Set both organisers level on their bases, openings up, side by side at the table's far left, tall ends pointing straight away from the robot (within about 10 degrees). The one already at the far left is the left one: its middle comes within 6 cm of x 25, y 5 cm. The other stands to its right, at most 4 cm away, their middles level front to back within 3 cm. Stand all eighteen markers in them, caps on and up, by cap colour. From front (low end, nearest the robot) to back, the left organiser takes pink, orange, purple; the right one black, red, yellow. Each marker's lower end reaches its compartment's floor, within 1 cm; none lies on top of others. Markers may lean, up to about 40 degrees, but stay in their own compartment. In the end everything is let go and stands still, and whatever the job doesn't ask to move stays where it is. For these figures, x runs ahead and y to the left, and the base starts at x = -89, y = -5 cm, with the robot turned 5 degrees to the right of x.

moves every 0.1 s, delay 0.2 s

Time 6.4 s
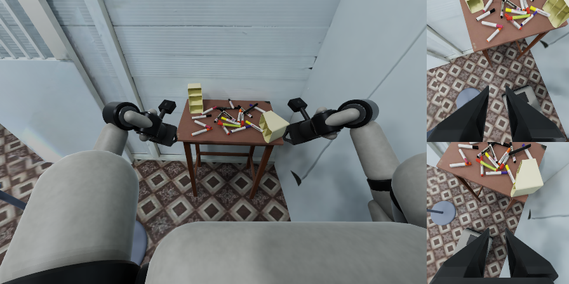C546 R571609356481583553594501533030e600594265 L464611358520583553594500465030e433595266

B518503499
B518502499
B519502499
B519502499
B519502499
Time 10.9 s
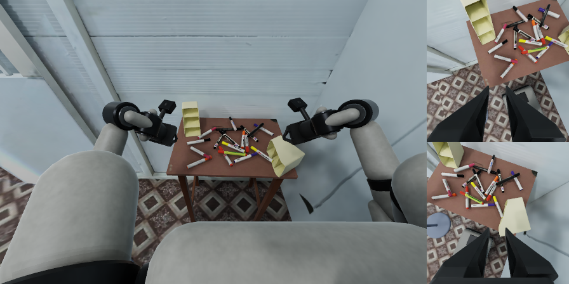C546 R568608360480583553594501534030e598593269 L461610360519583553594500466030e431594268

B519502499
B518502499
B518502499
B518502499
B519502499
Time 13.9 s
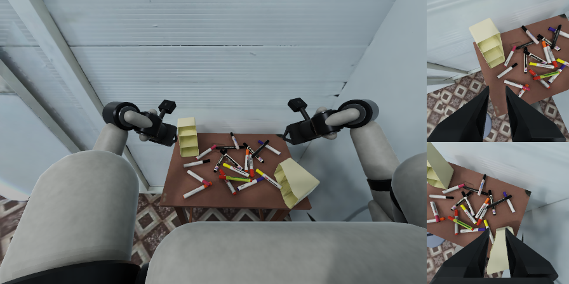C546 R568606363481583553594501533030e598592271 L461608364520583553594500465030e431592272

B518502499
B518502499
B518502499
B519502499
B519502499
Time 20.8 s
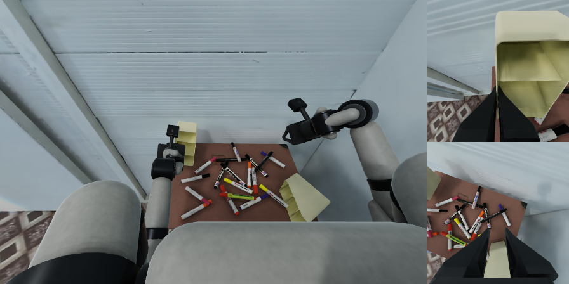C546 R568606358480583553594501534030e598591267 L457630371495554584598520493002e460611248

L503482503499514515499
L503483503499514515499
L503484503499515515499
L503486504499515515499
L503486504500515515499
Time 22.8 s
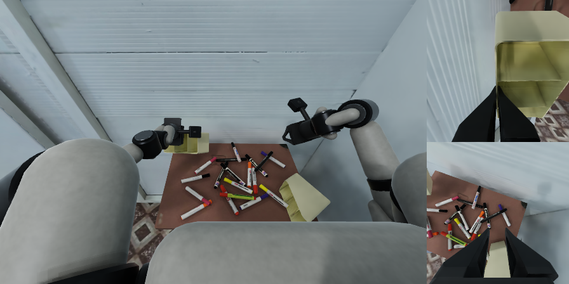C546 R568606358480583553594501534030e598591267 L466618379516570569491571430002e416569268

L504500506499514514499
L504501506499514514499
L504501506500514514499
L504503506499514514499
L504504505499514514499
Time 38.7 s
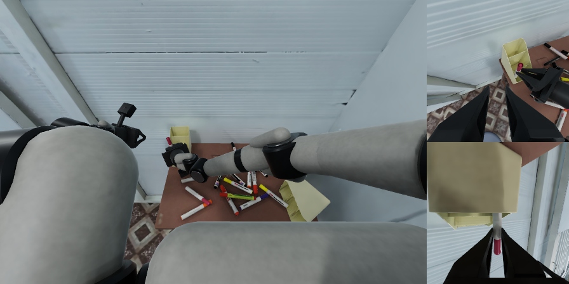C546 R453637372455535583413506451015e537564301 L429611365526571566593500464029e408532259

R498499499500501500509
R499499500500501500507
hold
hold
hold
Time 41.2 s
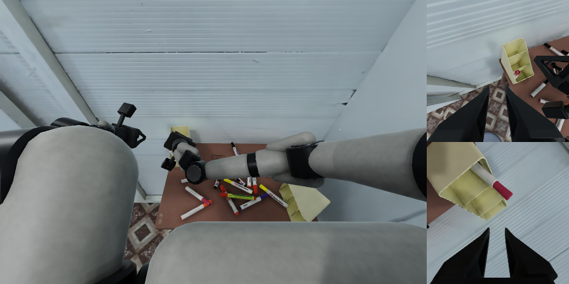C546 R465619372478543588423437511029e553569302 L429611365526571566593500464029e408532259

R532498498492511514500 L506503497499500498500
R532498498492511514500 L512507494498500496500
R530498498493510513500 L522512490496500492500
R529498498494509512500 L528516486495501490500
R523499497495507510500 L529515487495502490500
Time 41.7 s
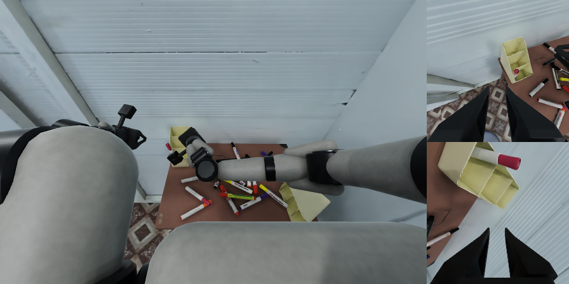C546 R480618371483551585445424534029e564573300 L430614363528571564594495466029e408533259

R522499498495506509500 L529515486495502490500
R523498498495506510500 L532515485495502489500
R525497498496507510500e521509487 L537517482495502488500
R518500498497505506500 L526511488496502491500
R518501497496505506500 L525509489496502491500
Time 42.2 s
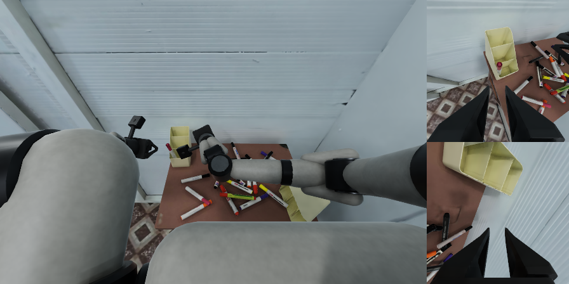C546 R492617371484555582465419548029e574576295 L445623355541571557591475466029e408538259

R521497498496506509500 L530511486496502490500
R526496499496507510500 L535514482495502489500
R520501498497504506500 L528511486496502491500
R519501497497504506500 L527507488497501491500
R522497497496506509500 L531508486496501490500
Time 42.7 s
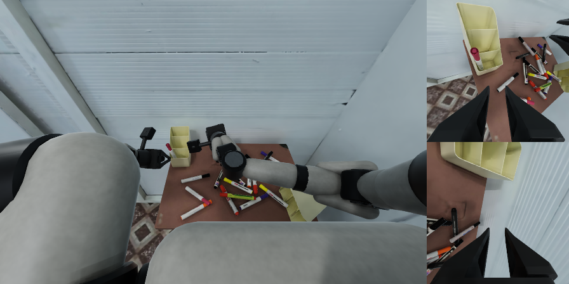C546 R501617370484558580478419555029e581579290 L455630349550569552586462467029e408542260

R526496498496507510500 L537510483495502488500
R519499498497504506500 L528508486496502491500
R520501496497504506500 L527506487496502491500
R523498497497506509500 L532506486496502490500
R529497498496507510500 L538508483495502488500
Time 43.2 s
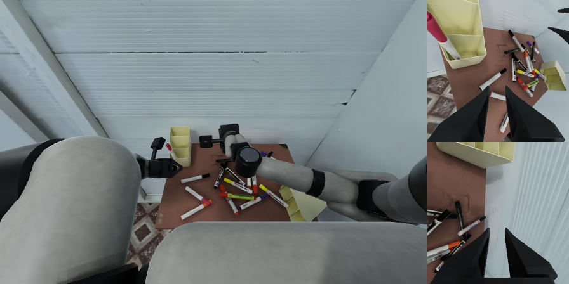C546 R512616369483561577494421561029e588582284 L467634343560565547580449469029e409548260

R519500496497504506500 L529506485496502491500
R518499496497503506500 L528504487497502491500
R522499496496505509500 L533504486496502490500
R529495498498506510500 L539505483495501488500
R519500496498504506500 L528503487496501491500
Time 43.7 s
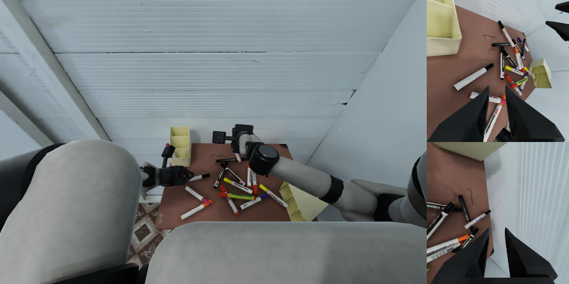C546 R526615370482564575515426566029e595584276 L482639336571558541570434472029e410556260

R517502494497503506500 L528501488496502492500
R522499495496505509500 L533501487496502490500
R529495498497507510500 L539502484496501488500
R518500496498504506500e511496489 L528502487496501491500
R516501495498503507500e511495489 L527500489496501492500
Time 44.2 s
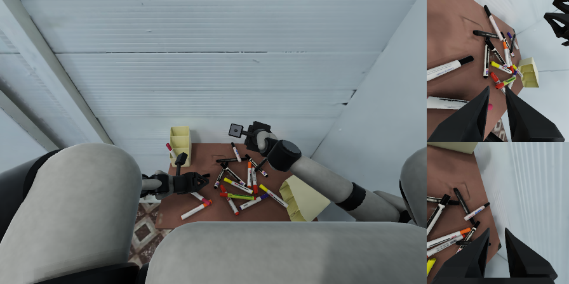C546 R538615369482565573531433568029e600586269 L496642330578550536560424476029e413564260

R522498496497504509500 L532499490497501491500
R531493499498507509500 L538500487496502489500
R516500495497504506500 L528501487496502492500
R514502494497503506500 L527499490497501492500
R520499495497505509500 L532498490496501491500
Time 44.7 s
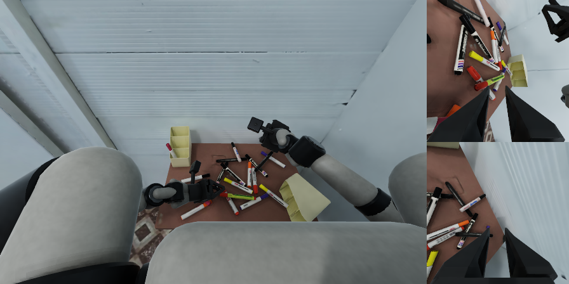C546 R550615368480566572547442567029e604587261 L511643324586541532548414481029e418575259

R528498497497506509500 L539497488495502489500
R513501494497503507500e506497490 L529497490497501492500
R512501494497503507500e505497491 L528496493497501492500
R521497497498505508500 L533496492497501491500
R528496499498507508500 L540495490496501489500
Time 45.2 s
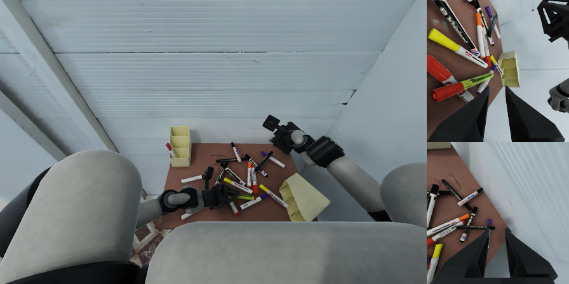C546 R562615367478567571561453564029e605589254 L525644320590532529537408486029e424584259

R511501495497503507500 L529494491497501492500
R511502496497504508500 L527494494497501492500
R518500497496506509500 L532494494497502491500
R524498498496507509500e498502494 L540491493497502489500
R515502497497505507500e501499496 L530491494498501492500
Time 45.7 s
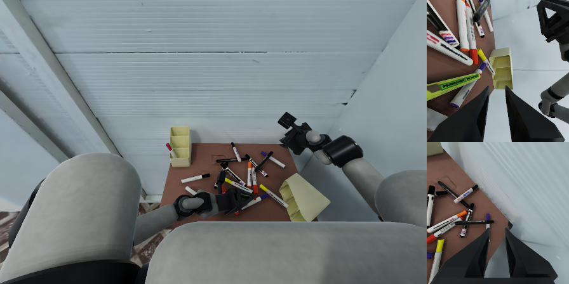C546 R573614366476567570572464559029e604592250 L540643317594521526523403491029e432592259

R514503497497505506500 L528493496498501493500
R517501497496507508500 L532493497497501492500
R524499499496509508500 L539491496497502490500
R513500499497505506500 L530489496498501492500
R509501498497505506500 L523491499499501494500
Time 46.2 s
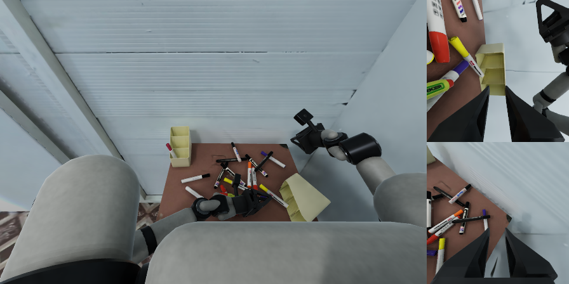C546 R582614365477568570582475552029e603593249 L554641315597511523512401497029e441599259

R510500498497506507500 L521494499499501495500
R510499499497506507500 L521493499499501495500
R507499499498504506500 L519492498499501495500
R505498500498503504500 L515494499499501496500
R504497501499503503500e503496502 L511495498
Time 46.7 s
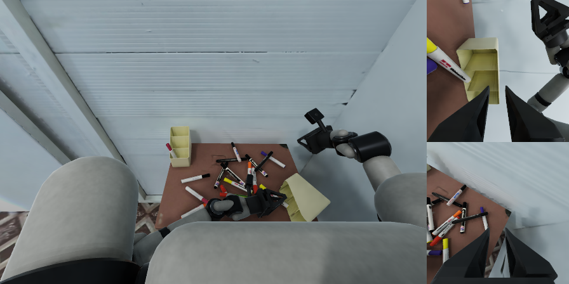C546 R587615364476569568588486545029e601595249 L564639315597504523505400499029e449603260

R503497501499503504500 L509494499
R508496501498505503500 L509496499500500498500
R510496501498506504500 L509497499e509504496
R507494503499506504500 L509496498500500498500
R505496502499504503500 L506496500
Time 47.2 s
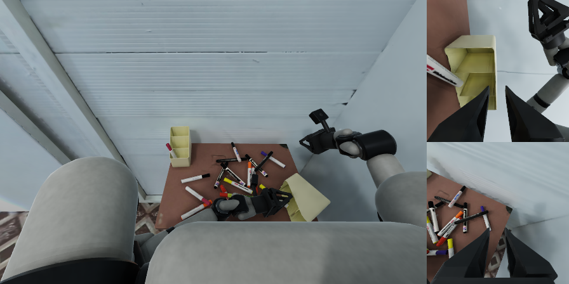C546 R590616364475570567592494540029e600595250 L568639314598502522502400501029e453604261

R503495502499504503500 L502498502
R504496502499505503500 L500498502
R503495502500503502500 L500498502
R502496502 L500498501
R501496502 L500498501
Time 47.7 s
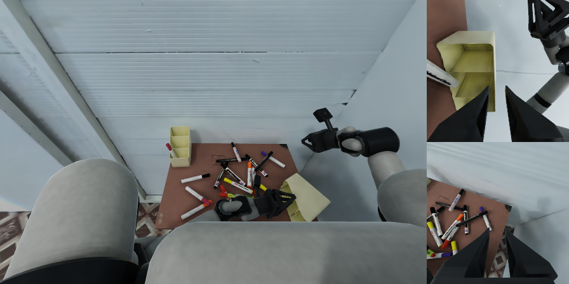C546 R591616364476571566594500534029e598597252 L570638314598501522501400501029e455605260

R500496502 L500498501
R500496502 L501497501
R501497501 L501498500
R501498501
R500498501
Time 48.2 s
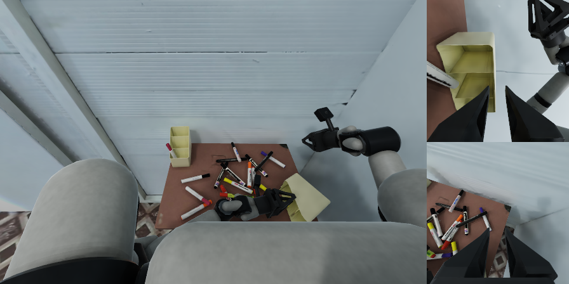C546 R591615364476571566594500534029e598597252 L570638315598501522501400500029e455605260

R500498501
R500498500
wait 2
L509502502
L519504505
L523501506
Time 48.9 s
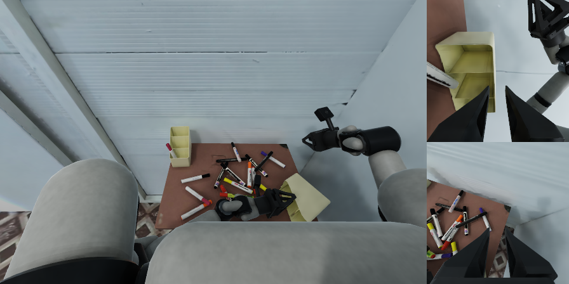C546 R592615364476571567594500533029e598597252 L572640315598502522502400501029e457606260

L523496506
L515496504
L510496502
L505497500501500500471
L502499499500500500471
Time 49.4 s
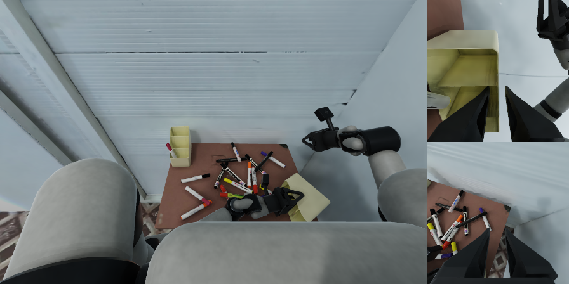C546 R592615364476571567594500533029e598597252 L579640317597501522501400501022e464607262

L501498499500500500486
hold
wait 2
L502497501
L504497502
L507493504
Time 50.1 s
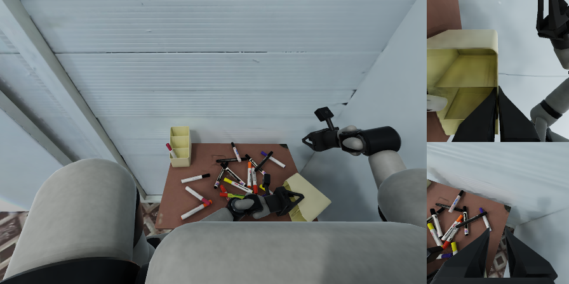C546 R592615364476571567594500533029e598597252 L580640317598500522500400500002e465607263

L510489506
L509482505502500501499
L507476502503501501499
L503472497507504504499
L499474493509506507499
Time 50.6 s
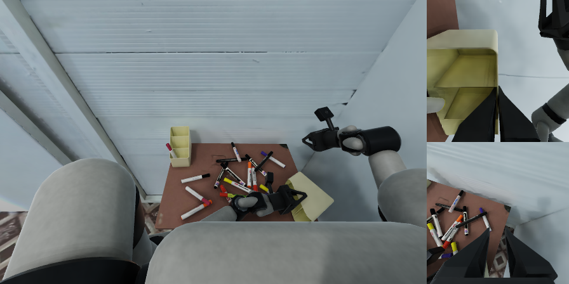C546 R592615364476571567594500533029e598597252 L583636318598502522502400499002e465606264

L495477490512507509499
L493482487514508511499
L491483487516509511499
L489483490516509510499
L487483493516509510499e484488512
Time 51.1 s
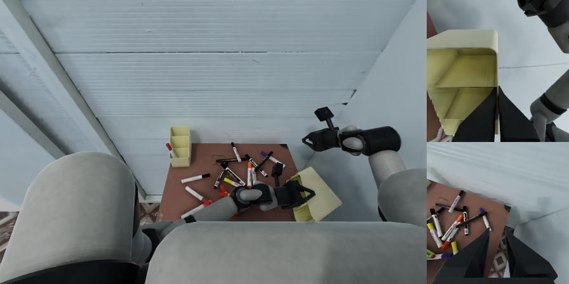C546 R592615364476571567594500533029e598597252 L581624312598515510517405475002e458602269

L486484494517509510499e485486512
L484485496517509509499
L482486497517509508499
L480487500517509508499
L479487500517509508499
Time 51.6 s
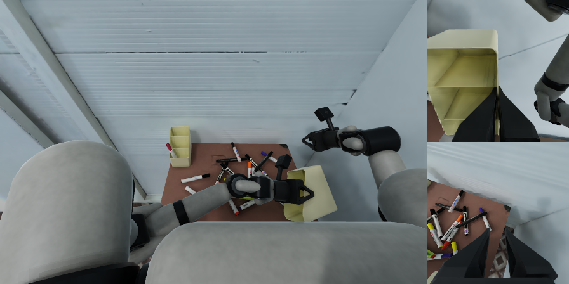C546 R592615364476571567594500533029e598597252 L574618309596527501524418448002e451596275

L477487502517509507499
L477488502517510506499
L475489503517511506499
L474490505517511505499
L473490507517512505499
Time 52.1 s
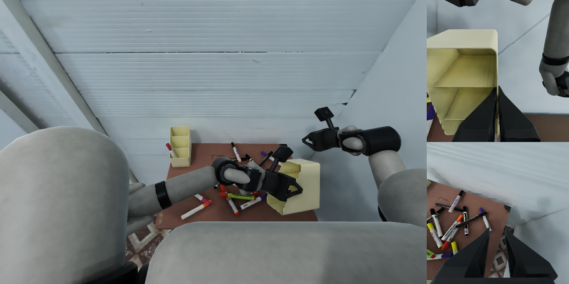C546 R592615364476571567594500533029e598597252 L563613310591540496522440423002e440584281

L472492508516512505499
L471492509516512505499
L470493510516512505499
L469493512516512504499
L469494513516513504499
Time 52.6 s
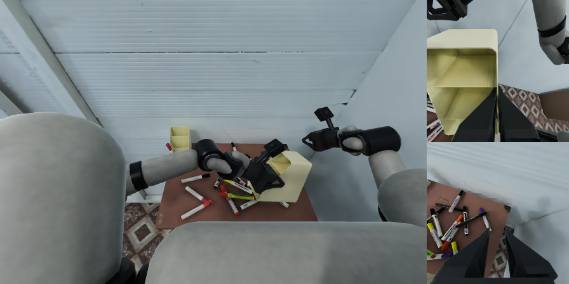C546 R592615364476571567594500533029e598597252 L549610314586550489508466406002e430569284

L469496515515513504499
L469496516515513504499
L468497518514513505499
L466499520514513505499
L466499523515513505499
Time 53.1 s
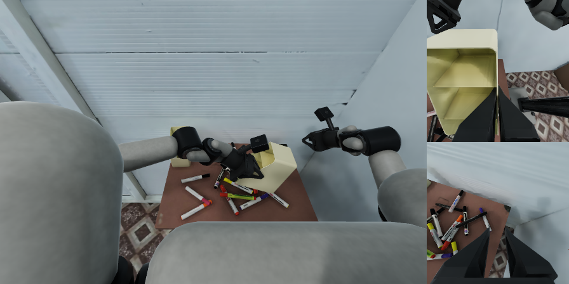C546 R592615364476571567594500533029e598597252 L534609319579559483485492402002e423556282

L467500522514514505499
L481498515508508503499
L481499516508507504499
L475501518511512505499
L482498516509508503499
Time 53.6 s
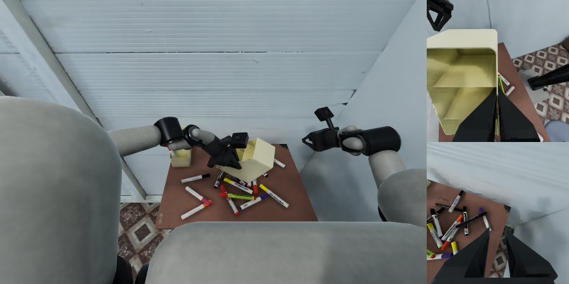C546 R592615364476571567594500533029e598597252 L520610328570569479463510408002e420549281

L480501517508507504499
L477502518511513505499
L483500517508508504499
L483500518508508504499
L480502520510513506499
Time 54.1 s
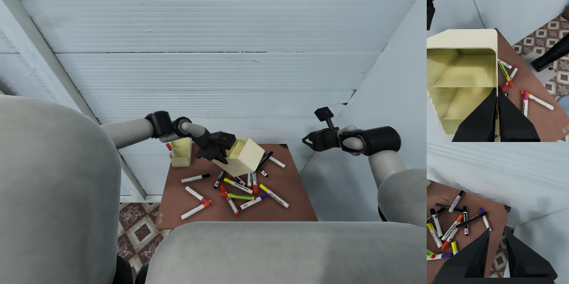C546 R592615364476571567594500533029e598597252 L509613336561577480447520417002e420548282

L484500519508507504499
L485501518508507504499
L482503521511513506499
L477506529512513509499
L477506528512513509499
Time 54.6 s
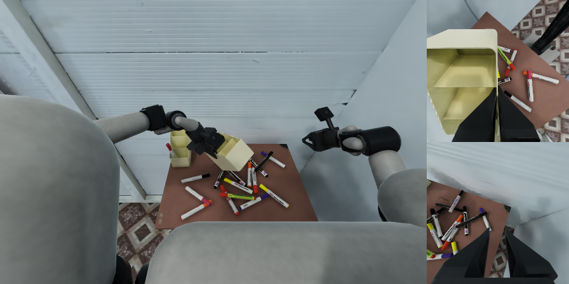C546 R592615364476571567594500533029e598597252 L500616344550585482432526431002e422549284

L482505528513513508499
L483506529513513509499
L484507529512512509499
L486507529513512509499e513511512
L488508529513512510499e513511511
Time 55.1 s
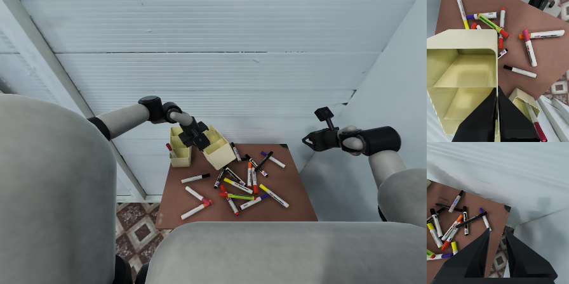C546 R592615364476571567594500533029e598597252 L487622359529595494413524458002e428553290

L490511527513511510499
L493512527513510509499
L495510528513510508499
L497510527513509508499
L500508523511507506499
